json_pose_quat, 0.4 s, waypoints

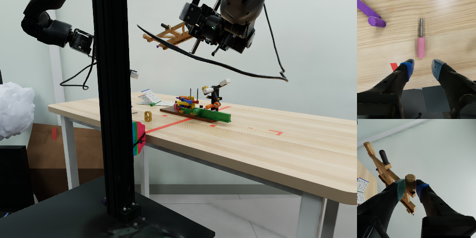R 223 -75 337, 23 91 34, 23 -39 89, 15. L 179 203 48, 26 -4 -96, -19 -98 -1, 30. Camera -400 -547 230, 75 61 -25, 63 -77 0
{"right": {"position": [0.223, -0.075, 0.337], "rotation": [0.029, -0.161, -0.550, -0.819], "gripper": 0.015}, "left": {"position": [0.179, 0.203, 0.048], "rotation": [0.008, 0.987, -0.093, 0.133], "gripper": 0.030}}

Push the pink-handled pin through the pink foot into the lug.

{"right": {"position": [0.222, -0.075, 0.336], "gripper": 0.000}, "left": {"position": [0.184, 0.204, 0.017], "rotation": [0.008, 0.988, -0.093, 0.126]}}
